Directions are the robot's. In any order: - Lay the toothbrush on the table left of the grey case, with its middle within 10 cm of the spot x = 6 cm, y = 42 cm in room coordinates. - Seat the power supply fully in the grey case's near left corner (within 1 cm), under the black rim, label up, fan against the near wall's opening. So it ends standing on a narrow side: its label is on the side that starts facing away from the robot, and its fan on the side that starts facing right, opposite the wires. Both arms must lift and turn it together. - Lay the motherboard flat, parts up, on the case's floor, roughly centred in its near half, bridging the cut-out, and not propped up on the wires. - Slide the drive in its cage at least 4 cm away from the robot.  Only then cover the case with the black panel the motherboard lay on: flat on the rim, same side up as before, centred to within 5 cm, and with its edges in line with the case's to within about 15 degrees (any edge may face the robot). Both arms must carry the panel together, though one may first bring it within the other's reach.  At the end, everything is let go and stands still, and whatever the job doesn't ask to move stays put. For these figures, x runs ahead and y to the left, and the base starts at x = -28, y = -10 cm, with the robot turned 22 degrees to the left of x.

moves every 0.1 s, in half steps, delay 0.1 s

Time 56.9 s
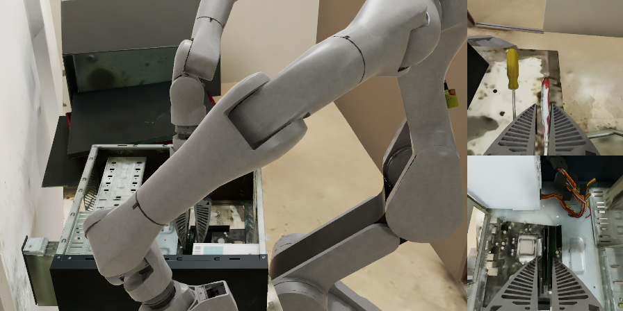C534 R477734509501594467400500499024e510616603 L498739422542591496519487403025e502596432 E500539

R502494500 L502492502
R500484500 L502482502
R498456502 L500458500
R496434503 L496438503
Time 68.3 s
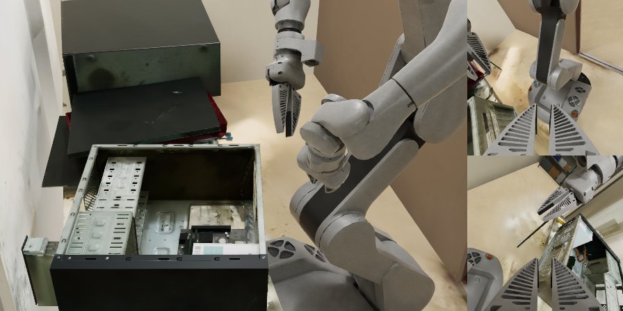C534 R531693561492562422432440459024e522616708 L548703526509581558579530446025e593584490 E500539

R508514512486502518500 L484530558519492506500
R512514514488502512500 L488528549515494504500
R512516514489504515500 L489528552515494504500
R509518515485506520500 L481528559520492509500
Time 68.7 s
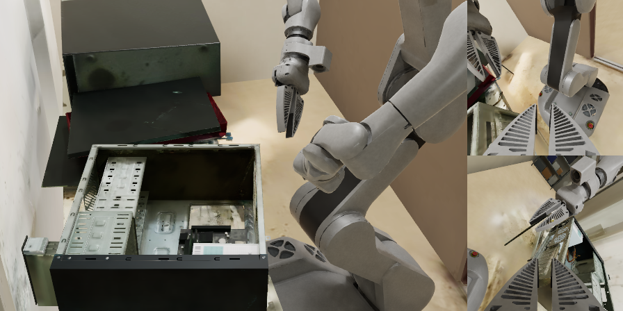C534 R532694563484553417440428465024e527619712 L545709536503573568580539454025e592592489 E500539

R511524515491504516500 L489524545515494506500e505548498
R511536515493508517500e497538481 L493526547517494507500e510552498
R506538516490512524500 L486528557521492511500
R517538516496508514500 L501524539514494504500
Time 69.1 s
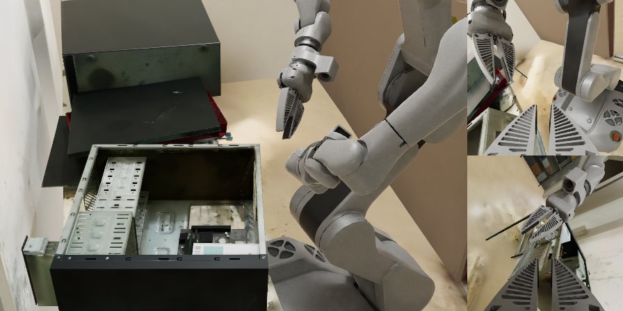C534 R530696565470539413453415478024e529627710 L538712548492563577577553465025e592601489 E500539

R518542514500514511500 L499520539513494506500
R504538511497522518500 L481518549518492514500
R508554523497528512500 L486522557522492516500
R503552529498530506500 L493522558522492516500
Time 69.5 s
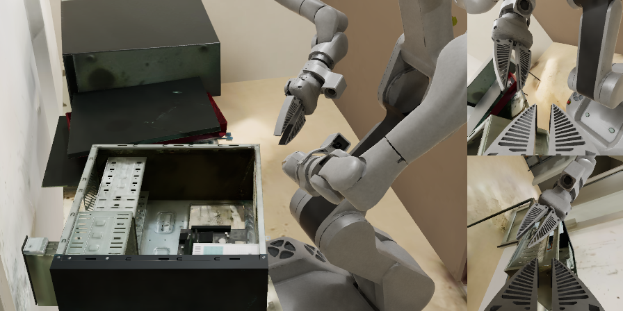C534 R528701566454530417462408488024e534641705 L534715557483553583573563475025e593610490 E500539

R491542542498532499500e603576514 L491518557521492518500
R483530549497534492500e609558525 L491518557521490518500
R484536569501532487500 L491520551518490514500
R480530572501528487500 L495520548516492513500
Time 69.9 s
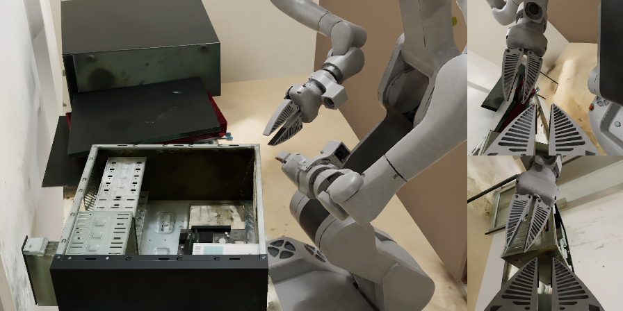C534 R522705573435526429462408501024e550656705 L530716568472537589564576489025e595621492 E500539

R480518557499522491500 L495514537512494512500
R482516558501518492500e560500532 L496514535511496511500
R479514565503518493500e563492540 L491512535510494513500
R486526574504518491500 L492512538510494513500
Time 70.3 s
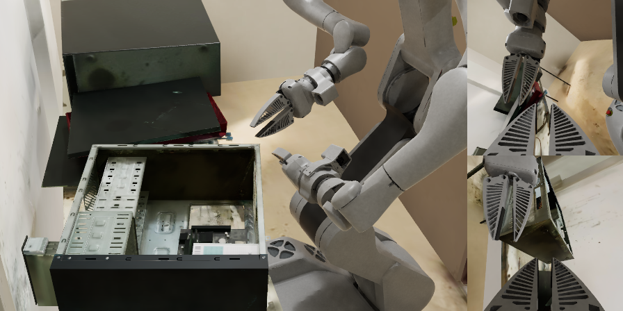C534 R514705585425528440459409508024e560657710 L528718575465526590556583498025e596628494 E500539

R497520547501510492500 L500510526506496507500
R495514543502510494500 L496508529508496508500
R480510557503514497500e545488526 L490506535510494513500
R476512570506516496500e555486530 L491510542509494515500
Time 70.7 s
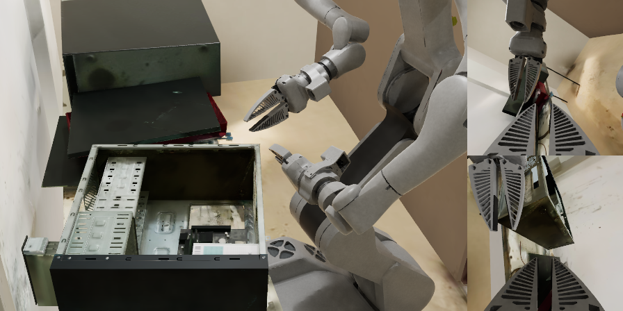C534 R509707595420530448458410512024e567655715 L526718581461517590549587505025e596634497 E500539

R506524548506508492500 L497508527505496509500
R506520546504508495500 L492506529505496509500
R487514562505512498500 L482502538507494514500
R483514571507514499500e547484522 L480502548509492515500
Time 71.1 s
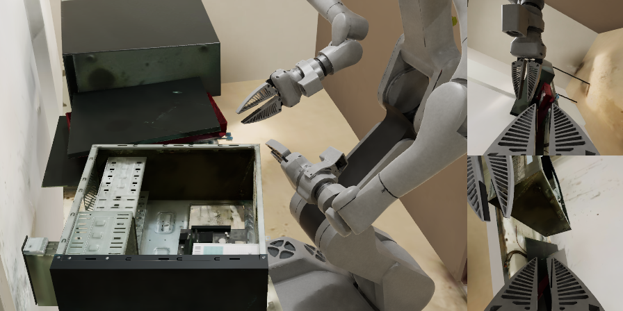C534 R505708605417533455458410512024e573653719 L524719587457511590543590510025e595638500 E500539

R496512544505508498500e548492514 L489504530505494509500e510530517
R513528547507508494500 L486504533502496510500e513528516
R496520561508514497500 L481506544502494510500
R488516573509516499500 L477504553503492512500
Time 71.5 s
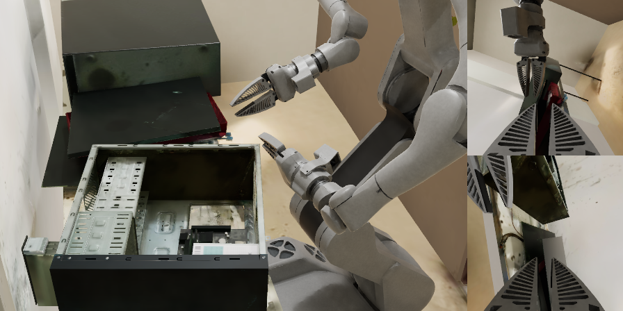C534 R501709615414534463459409512024e579650722 L520718594453503588533593515025e596644504 E500539

R497514547507508499500e544492510 L485500535503494508500
R499516548507508499500e551492509 L481500535501496507500
R503528564508514497500 L469500541500494511500
R497524573509516499500 L466500549499494513500
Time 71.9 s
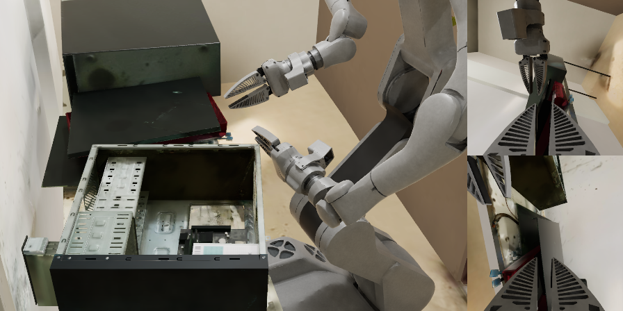C534 R497710628410534473462408511024e587649724 L515718603449498586525595518025e595649508 E500539

R499516548506510501500 L480502533499496506500e507522520
R500516550506510501500e543494501 L478502532498496506500e510520517
R493514567510514502500e555496498 L479510543496496505500
R501526574511514500500 L470508550495494507500
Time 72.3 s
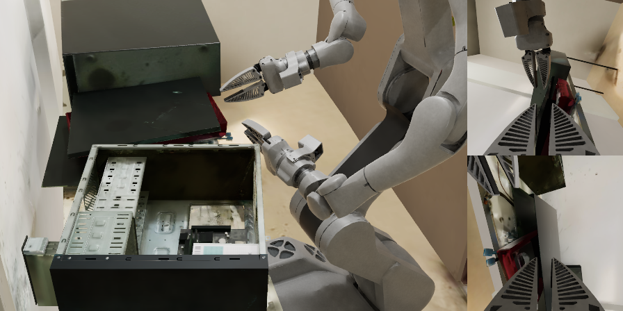C534 R493711640407532483466406510024e593648724 L508717610446495584518597517025e595653512 E500539

R506522548507510499500 L480502533496496505500
R502516546506510501500 L480500533495496502500
R493514562507514503500e547502487 L469498541492494503500
R489516576511516505500e555504484 L464494548491492505500
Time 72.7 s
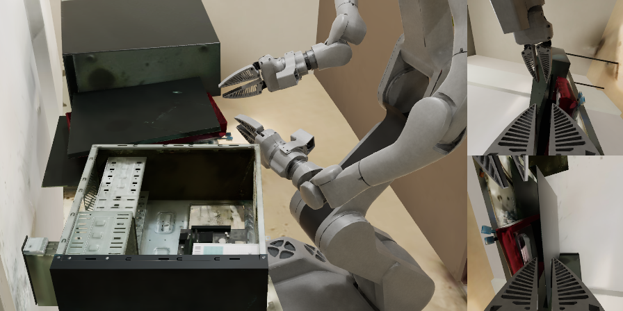C534 R492713649405531490468406508024e598648723 L504718617444497583515598514025e594655515 E500539

R506524546504510500500 L478496530495496502500
R504520545504510500500 L478498530493496501500
R496514561507514505500 L471498538487496501500
R494514569508514506500e543508477 L469492541487496501500
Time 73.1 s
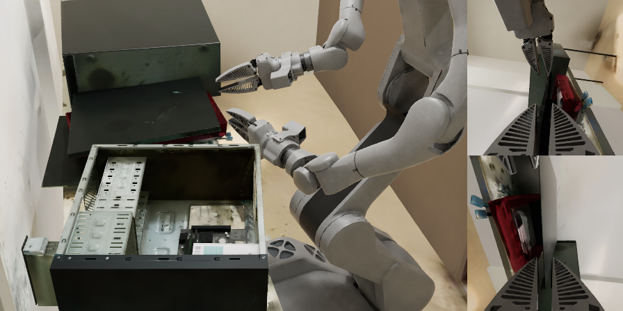C534 R489715663404527502473404505024e606649721 L498717625441502581512599507025e594656517 E500539

R500514546506510502500e539504480 L479494528493496501500
R504520537503508499500 L482496521495498502500
R497514533504508502500 L485500520494498499500
R496512531504508502500 L486498518494498499500e504506506
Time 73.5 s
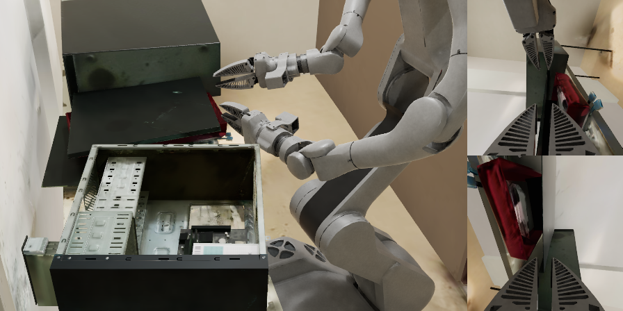C534 R487716672403524510477403502024e611650717 L494717631440506580512599501025e593657518 E500539

R495508526501506503500e524508480 L486498512496498500500
R494504524501506503500e526506481 L494504513496500500500
R506516518 L495504511
R504510511 L497502507
